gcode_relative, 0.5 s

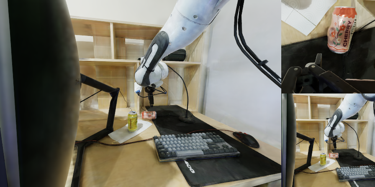R 776 193 154, 36 -19 -91, 91 -14 38, 88. Camera 128 381 338, 97 -16 -16, -16 -99 0

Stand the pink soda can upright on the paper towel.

G91 G1 X5.2 Y28.5 Z-23.0 A1.8 B-3.6 C-4.7 S88.0
